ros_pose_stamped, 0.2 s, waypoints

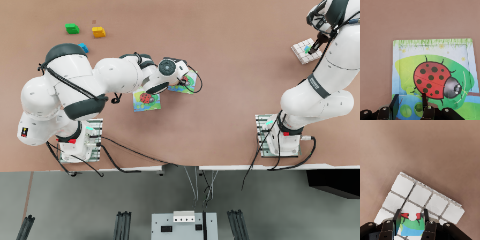R 447 -783 37, 0 -1 -100, -77 64 -1, 39. L 272 20 21, 28 -7 -96, -23 -97 0, 39. Camera -300 -1 1165, 30 0 -96, -3 -100 -1
right_pose: {position: {x: 0.4468, y: -0.7830, z: 0.0365}, orientation: {x: 0.424, y: -0.906, z: 0.004, w: 0.000}}
right_gripper: {position: 0.0390}
left_pose: {position: {x: 0.2723, y: 0.0199, z: 0.0209}, orientation: {x: 0.982, y: -0.114, z: 0.147, w: 0.017}}
left_gripper: {position: 0.0390}

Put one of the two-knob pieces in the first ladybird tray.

right_pose: {position: {x: 0.4448, y: -0.7811, z: 0.0347}, orientation: {x: 0.424, y: -0.906, z: -0.002, w: 0.003}}
right_gripper: {position: 0.0296}
left_pose: {position: {x: 0.2720, y: 0.0200, z: 0.0209}, orientation: {x: 0.982, y: -0.115, z: 0.147, w: 0.016}}
left_gripper: {position: 0.0287}
